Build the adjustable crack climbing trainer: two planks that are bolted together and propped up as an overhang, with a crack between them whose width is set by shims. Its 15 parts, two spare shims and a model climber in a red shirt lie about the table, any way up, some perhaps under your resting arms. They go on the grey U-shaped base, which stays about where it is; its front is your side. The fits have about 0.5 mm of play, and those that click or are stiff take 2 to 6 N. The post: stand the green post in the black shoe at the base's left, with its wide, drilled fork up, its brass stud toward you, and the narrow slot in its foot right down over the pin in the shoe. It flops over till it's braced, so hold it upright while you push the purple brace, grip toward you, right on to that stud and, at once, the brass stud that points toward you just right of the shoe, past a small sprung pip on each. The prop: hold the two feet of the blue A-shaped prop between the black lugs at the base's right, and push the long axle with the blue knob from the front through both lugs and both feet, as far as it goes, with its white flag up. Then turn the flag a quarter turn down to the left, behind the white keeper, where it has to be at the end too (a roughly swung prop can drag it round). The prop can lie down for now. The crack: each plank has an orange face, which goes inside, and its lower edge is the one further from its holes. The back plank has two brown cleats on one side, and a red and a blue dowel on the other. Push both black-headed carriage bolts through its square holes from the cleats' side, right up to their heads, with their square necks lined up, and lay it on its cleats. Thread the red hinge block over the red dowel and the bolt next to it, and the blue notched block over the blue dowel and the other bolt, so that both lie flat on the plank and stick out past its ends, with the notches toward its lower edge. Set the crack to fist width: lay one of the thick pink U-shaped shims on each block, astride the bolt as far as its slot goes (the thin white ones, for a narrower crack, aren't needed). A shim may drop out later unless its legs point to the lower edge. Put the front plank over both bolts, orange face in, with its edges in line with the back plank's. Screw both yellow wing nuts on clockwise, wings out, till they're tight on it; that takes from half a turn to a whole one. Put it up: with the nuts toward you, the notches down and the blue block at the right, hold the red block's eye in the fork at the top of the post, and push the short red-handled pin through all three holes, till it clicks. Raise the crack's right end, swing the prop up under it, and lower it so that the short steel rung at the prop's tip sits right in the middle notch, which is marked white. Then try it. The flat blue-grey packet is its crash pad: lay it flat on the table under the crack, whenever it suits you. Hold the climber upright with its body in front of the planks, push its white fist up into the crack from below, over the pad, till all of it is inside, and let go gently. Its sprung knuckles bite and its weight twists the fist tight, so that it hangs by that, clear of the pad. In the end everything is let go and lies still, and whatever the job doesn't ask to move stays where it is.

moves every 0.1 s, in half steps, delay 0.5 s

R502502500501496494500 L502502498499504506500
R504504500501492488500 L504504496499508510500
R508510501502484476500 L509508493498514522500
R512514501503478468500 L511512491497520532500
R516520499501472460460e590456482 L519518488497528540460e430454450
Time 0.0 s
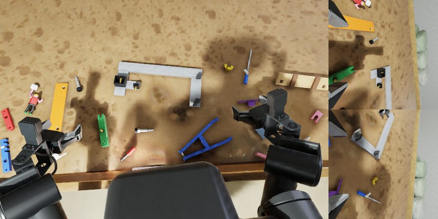C572 R577674319471559576593500536107e581666203 L414673299513559580599500484107e433666186

R518522500502466454460e598446486 L519522486494532546460e420444451
R520524498502462452460 L522524480492536545460
R518526498500464454475 L524522482492538543472
R518524498500464456488 L522524482492538545484
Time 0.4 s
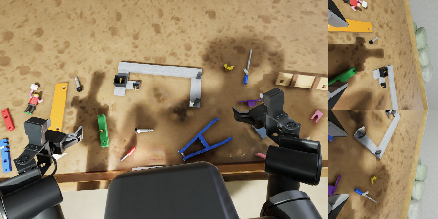C572 R578674320472561574588484545107e589662202 L415674299511561578596515475107e428662182

R516522499500460456495 L521522484492538545493
R522524498500460456500 L524524482490538541500
R524522500500462456500 L523522484492540541500
R522522500498460458500 L521520484492540541500
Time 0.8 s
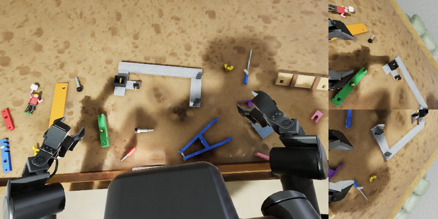C572 R582677320475566571568459562062e604654200 L418677297509566575580540456062e415654175

R520520500498458458500 L522522482490540541500
R524518500500458458500 L522522482488542541500e444450541
R522520500497458460500 L521522484489542539500e452454546
R524520502497458462500 L519522486489542537500
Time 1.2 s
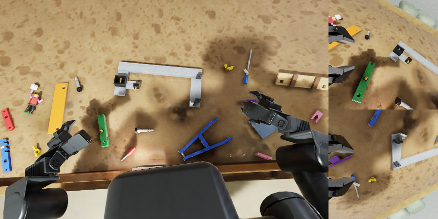C572 R585681321479573565527441576054e619640203 L422681294505572569545560434051e398640176

R524518504497456462500 L519520486489542537500
R524516504497456464500 L519518486491544537500
R524516504497456464500 L519518486489544537500
R524516504497454464500 L517518487489544537500
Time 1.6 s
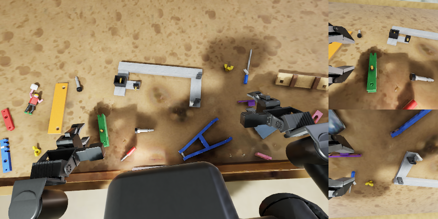C572 R589685321483580558484440578054e628628209 L426684291502577564505563423051e386629184

R522516504495454465500 L517514491491544535500
R522516504495454467500 L515514491489544533500
R522516506495452467500 L515514493489544531500
R522516506495452469500 L514512497491546531500
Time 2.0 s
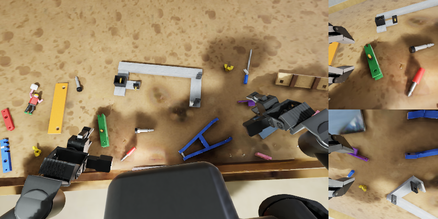C572 R593688322487584552444450567054e633618218 L430688287499582557464553423051e378620194

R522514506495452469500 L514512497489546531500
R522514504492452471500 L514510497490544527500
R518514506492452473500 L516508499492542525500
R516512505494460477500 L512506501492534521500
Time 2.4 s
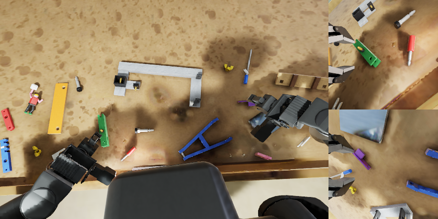C572 R596691322490588546418467546054e636610227 L434692284496586551433536435051e376618201

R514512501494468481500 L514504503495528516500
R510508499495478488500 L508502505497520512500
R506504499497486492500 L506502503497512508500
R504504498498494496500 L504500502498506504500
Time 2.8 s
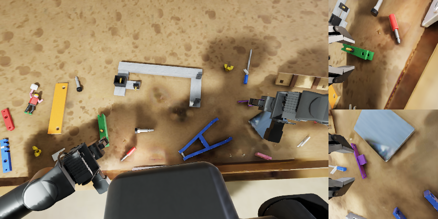C572 R600695323494592539402488514054e635602238 L437695282493589544409513460051e377622204

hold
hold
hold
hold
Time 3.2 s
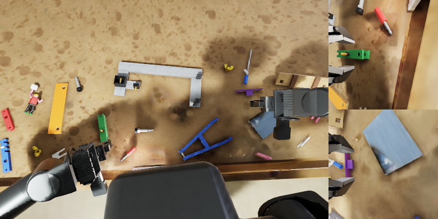C572 R603696323497594535400500493054e634597245 L439697281491591541403501477051e379627207

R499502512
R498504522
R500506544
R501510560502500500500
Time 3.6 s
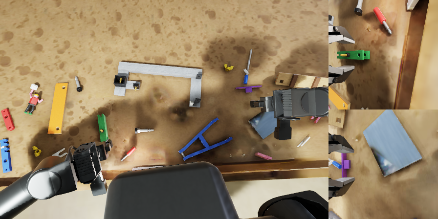C572 R603697323498594535400501491054e633596248 L439697281491591541402500479051e380628208

R500510564
R499512556
R498508542502498498500
R500506528
R501504510
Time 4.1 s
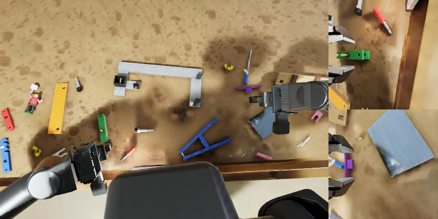C572 R603697330497593535400500492054e631593254 L439697281491591541402500479051e380628208

R499500506
hold
hold
hold
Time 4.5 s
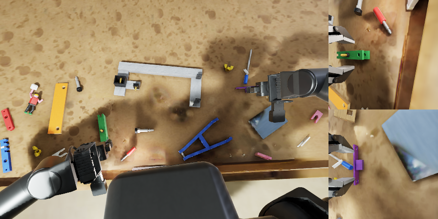C572 R603699341497593537400501491054e625590265 L439697281491591541402500479051e380628208

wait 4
R498510502 L498514504
R498524502 L497530508
R500532502498502500500 L499540510
R500534500 L499542510
R500530502 L499536508
R500528502 L499530508
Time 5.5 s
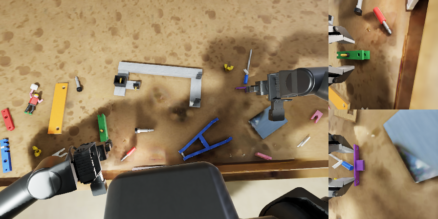C572 R602700342497593537400501491054e623590266 L439698282491591541402499479051e380629208

R500524502 L501526508
R500522502 L499524506
R502514500 L500512502
R500506498 L500504500
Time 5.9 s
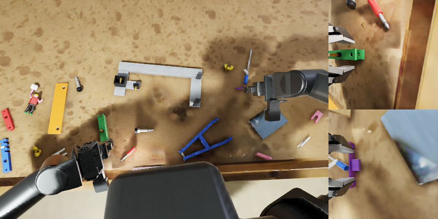C572 R602705343497593537400500492054e622592269 L438705283491591541402499479051e382633208

R500500500500500500461 L502500500502500498460
R500500500500500500461 L502500500502500498460
R500500500500500500472 L500500500500500500473
R500500500500500500486 L500498502500500500486
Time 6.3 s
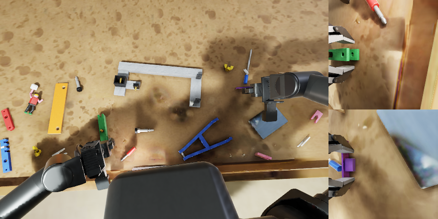C572 R602710343497593537400500492054e620594272 L438710284491591541402499479051e384636208

R500500500500500500486 L500498502500500500486
R500500500500500500486 L500498502500500500486
hold
hold
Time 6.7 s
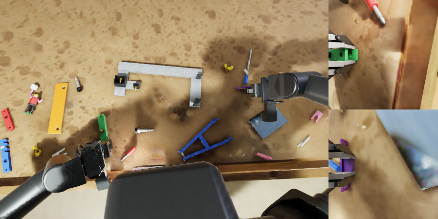C572 R602710343497593537400500492029e619594272 L438710284491591541402500479026e384636208

hold
hold
R500486500 L500484502
R498472500 L500470502
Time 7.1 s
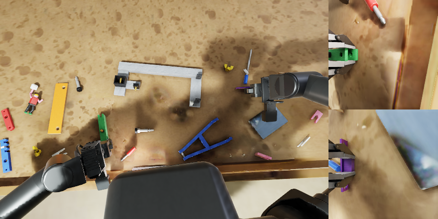C572 R602710343497593537400500492030e620594272 L438710284491591541402500479026e384636208

R484468499500500502490 L497466506504494496490
R468474495499502506490 L497470506507488493490
R459484492499502510490 L501470508509476487490
R455488492499502510490 L505468516512468481490
R453488492499502510490 L506464527514460475490
R452488494499500510490 L507460535517456471490
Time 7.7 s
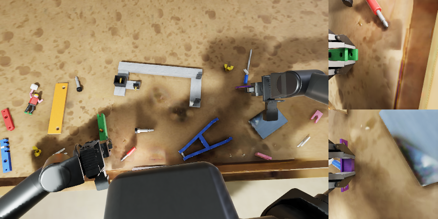C572 R601707344497593536400500492030e620592271 L439707285492591541402501478026e383635208

R454488494499502510490 L510458541517456469490
R454486494499502508490 L512458545517454467490
R453484492499500508490 L512458549517456465490
R453484492499500510490 L514460549515458467490
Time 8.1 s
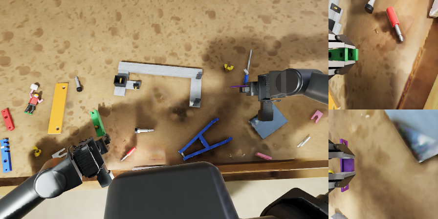C572 R592704342492593536400494493030e621591270 L439700288493588547409514460026e383633205

R453484492499502510490 L512464547513462469490
R455484492499502510490 L512466547515468469490
R445482491499502512490 L506470543512470473490
R437478488499502514490 L506474541510472475490
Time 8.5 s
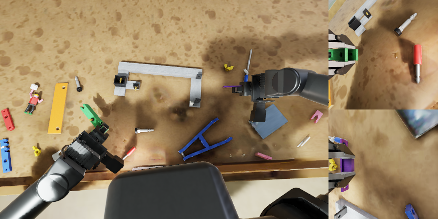C572 R583701340486593535401487494030e621591270 L440691297495583555432538437026e388641201

R435478486497502514490 L507476537510476477490
R437480486497502514490 L505478533510478479490
R445482491499500512490 L503480530508478479490
R451486490497500510490 L505478533508478479490
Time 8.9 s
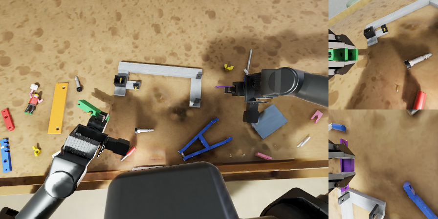C572 R573698339479592534402479496030e621590270 L442684306498579561461556427026e397651201

R453488490497500508490 L503480530508482481490
R453488490497500508490 L504484526508486483490
R451490488497500510490 L504484528508482483490
R451490490497500510490 L505482531508480479490
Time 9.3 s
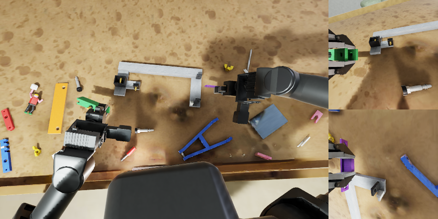C572 R560694337471590533405469498030e620590271 L444680313499575566483565426026e406659203

R451490490497500510490 L508484529508482479490
R451490492497500510490 L504486524506484482490
R447492489497500510490 L504484528506484480490
R445492489497500510490 L503480532508480477490
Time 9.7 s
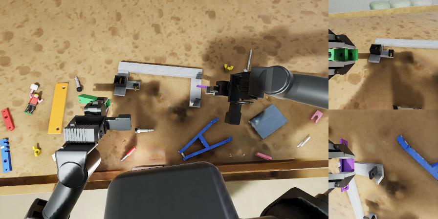C572 R550691335465588532407463500030e618590273 L444677319501572569502569428026e414663206

R439494489497500510490 L503480534508480475490
R437494490497500510490 L505482535508480477490
R429496488495500512490 L505482537508478473490
R427498490495500514490 L506480541509478469490e521502540
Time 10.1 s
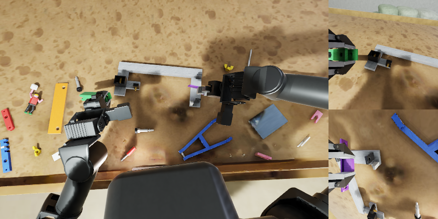C572 R540689334459586531410456501030e616590275 L446674324502569572520571432026e422667210

R418502491495500514490 L506478545509474463490e518498546
R416506493495500512490 L508476551511472463490
R414508493495500512490 L512480547511476463490
R414512495495500512490 L506484541509478463490e533498533
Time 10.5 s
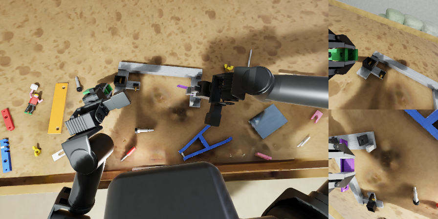C572 R526687332452583529414449504030e611591280 L447671332504564577545568441026e432670216

R418514495497500512490 L501488534507480466490e519496532
R422516495497500512490 L501486532506482472490
R442514495495500508490 L504490528507482470490
R462510499 L504494528505484470490e510496521
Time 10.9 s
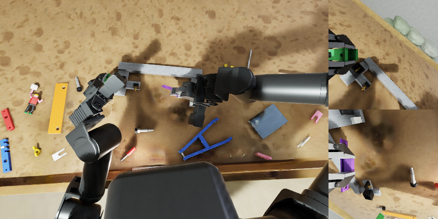C572 R509688331444579527420441506030e603594286 L449667341506557582571555456026e440670224

R482504500 L498496526504484472490e492494519
R494502499 L494494524506484474490
L494498520504486474490
L496500518504486472490
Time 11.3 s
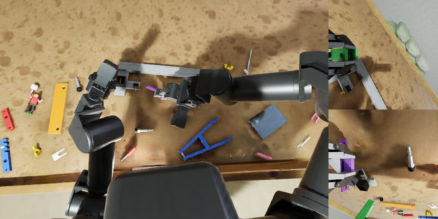C572 R495690331439575525424436508030e595598291 L450665347507552585586540468026e446670228

L495504514504486474490
L493508509504488476490
L494510505504490482490
L492512503501492488490
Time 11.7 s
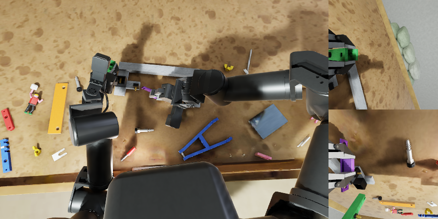C572 R492691331438575525424435508030e592600293 L452665352509547588595522478026e447669231

L494508501499496494490
L494502499
hold
hold
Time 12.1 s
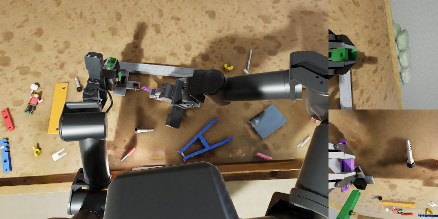C572 R492691331438575525424435508030e592600293 L452666355510542590599503487026e447669231

hold
L498508498502500502490
L498514496
L498516496
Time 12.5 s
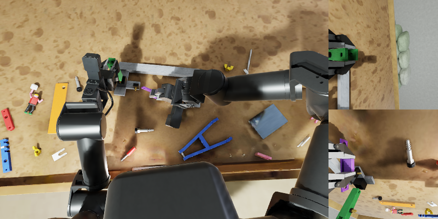C572 R492691331438575525424435508030e592600293 L452667355510542590599500489026e446669230

L498508498e482500494
Le482500496
hold
hold
hold
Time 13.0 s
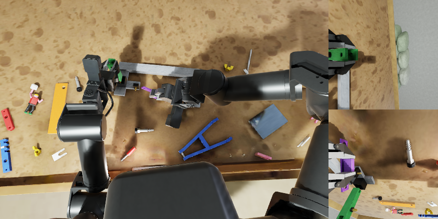C572 R492691331438575525424435508030e592600293 L451668355510542590599500489026e446670229

hold
L502498500
hold
Le466498499
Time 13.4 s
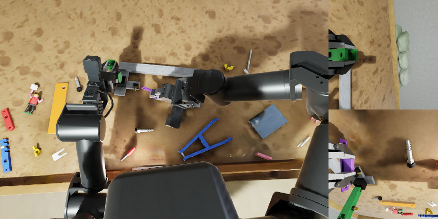C572 R492691331438575525424435508030e592600293 L451669355510542590599501489026e443670229

Le458496498
L494500501
hold
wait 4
L500502500
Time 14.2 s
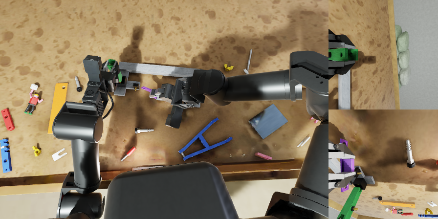C572 R492691331438575525424435508030e592600293 L451668355510542590599501489026e438669229

Le472496498
Le466496497
L494502499
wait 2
Le486498497
Le486498497
hold
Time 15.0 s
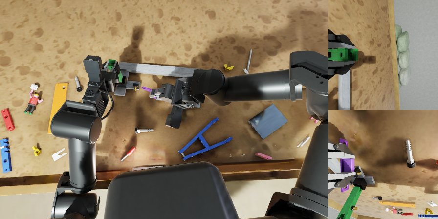C572 R492691331438575525424435508030e592600293 L451669355510542590599501489026e435669229

hold
hold
L498500502
L498502504
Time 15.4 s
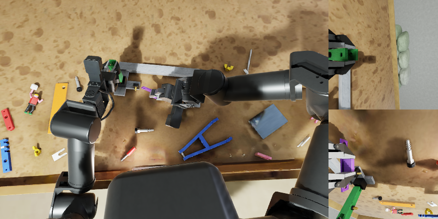C572 R492691331438575525424435508030e592600293 L452669355510542590599500489026e434668229

L498506504
L500508502e474494500
L500510500e470492499
L496510500
L500512500
L500516498
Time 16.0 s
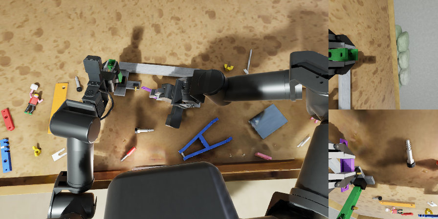C572 R492691331438575525424435508030e592600293 L451669355510542590599501489026e432668229

L500522498e480496494
L500530496e478494494
L500532496
L500522498
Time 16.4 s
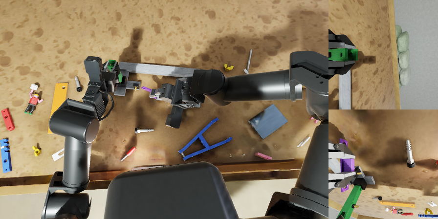C572 R492691331438575525424435508030e592600293 L451670356510541591599501489026e429667229

L500516498
L500514498
L498514498e482494498
L498514498e480494498
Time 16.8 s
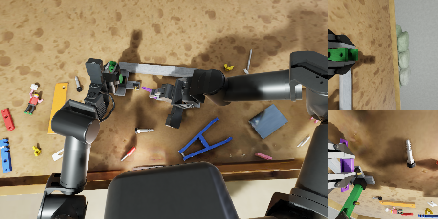C572 R492691331438575525424435508030e592600293 L451674356510541591599501489026e426667228

L498512498
L498512498
L498514498
L498512498
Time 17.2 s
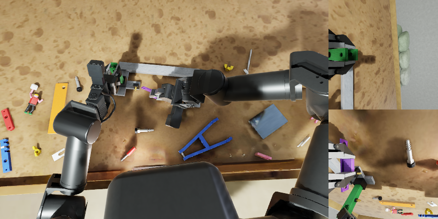C572 R492691331438575525424435508030e592600293 L451676356510541591599500489026e426667227

L498512498
L498512498
L498512498
L498512498
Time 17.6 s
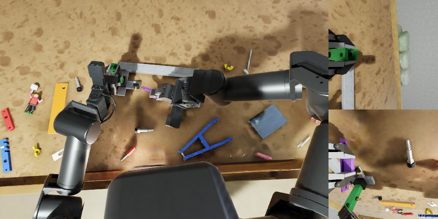C572 R492691331438575525424435508030e592600293 L451677356510541591599501489026e424666227

L498512498
L498512496
L498512496
R488502501 L498510498
R474504504 L498508498
R445508507 L498508496
R425510510 L498508496
R405514508500500502490 L498508496
R397516511 L498508496e486494503
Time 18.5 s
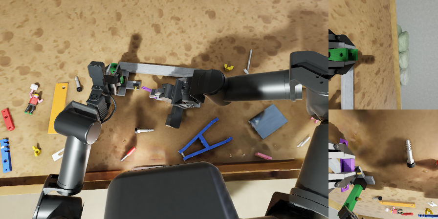C572 R491691331438575525424435509030e591600293 L451677356510540591599501489026e424666227

R407514508 L498508498e484494503
R423510507 L498508498
R449508508 L498508498
R466506503 L498508498
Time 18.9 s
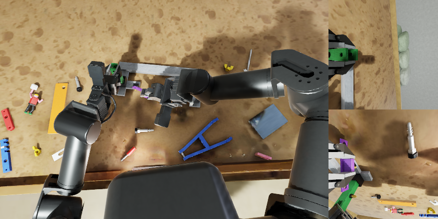C572 R477693333438575525425435509030e579604296 L451677356510540591599501489026e423666227

R486504503 L498508498
R496500500e502512498 L498508498
Re506510499 L498506498
L498506498
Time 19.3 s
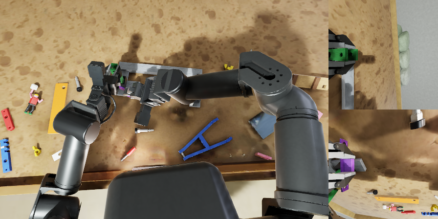C572 R463696334438574525425435509030e567608298 L451677356510541591599501489026e422665227

L498508498
L498508498
L498506498
L498506500
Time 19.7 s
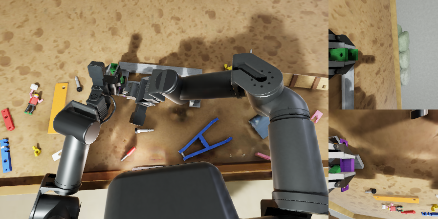C572 R459696335438575525425435508030e563610298 L451677356510541591599501489026e422665227

L498508500
R499500506 L498508498
R501500512 L498506498
R500500518502502500490 L498506498
R499500514502502500490 L498508498
R497500508 L498508498
R498500504e502510498 L498506498
R496500500e502510498 L498506498
